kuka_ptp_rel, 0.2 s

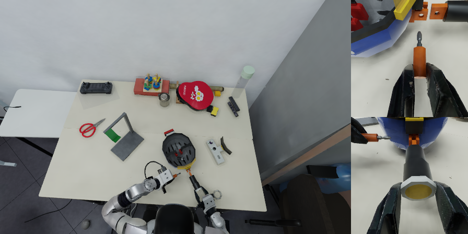R joints 36 -34 13 -39 15 2 10, 198 -109 60, 82 49 -28, 52 -86 1, 36. L joints -27 50 -24 -42 -57 63 -1, 246 33 70, 42 -66 -62, -85 -52 -2, 13. Camera 46 19 1061, 49 2 -87, 7 -100 2

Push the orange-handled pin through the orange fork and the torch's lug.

R: GRIP(24.2)
L: PTP_REL {A1 -2.50, A2 -0.48, A3 -2.22, A4 1.11, A5 -0.91, A6 -0.21, A7 1.13}
L: GRIP(0.0)
